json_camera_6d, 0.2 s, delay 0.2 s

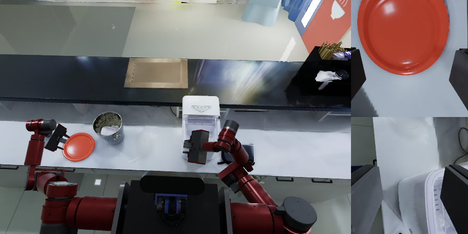R 59 152 1010, -44 13 89, 16 -96 22, 46. L -690 156 1236, 6 41 91, -30 88 -38, 68. Camera 1285, -1 -55 -84
{"right": {"position": [0.059, 0.152, 1.010], "rotation": [-0.882, -0.240, -0.406, 0.158, -0.962, 0.225], "gripper": 0.046}, "left": {"position": [-0.690, 0.156, 1.236], "rotation": [0.952, 0.249, -0.180, -0.301, 0.876, -0.377], "gripper": 0.068}}

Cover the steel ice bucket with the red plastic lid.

{"right": {"position": [0.059, 0.151, 1.010], "rotation": [-0.882, -0.241, -0.406, 0.159, -0.961, 0.225], "gripper": 0.045}, "left": {"position": [-0.717, 0.209, 1.254], "rotation": [0.896, 0.365, -0.251, -0.429, 0.857, -0.285], "gripper": 0.068}}
